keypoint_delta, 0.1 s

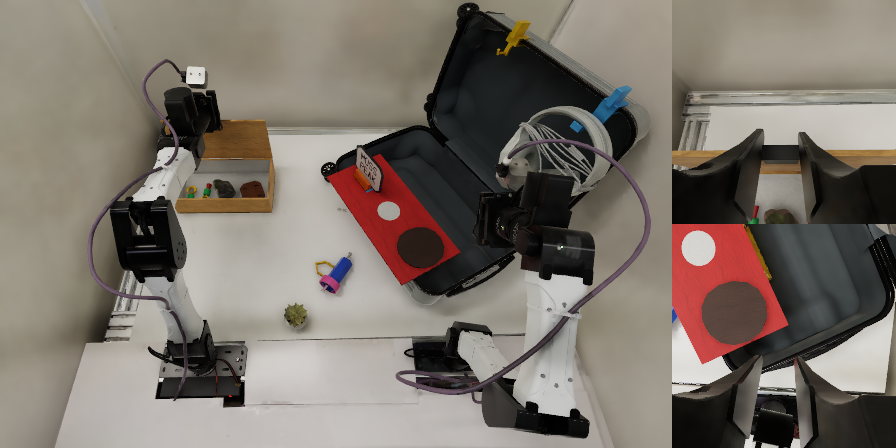R 313 642 380, -4 71 71, 100 0 5, 29. L -328 694 769, -2 26 97, 100 0 2, 30. Camera 950, 1 86 52, 100 -2 0

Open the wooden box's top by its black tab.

R500500500496500500505500500 L506506509528503498478502499
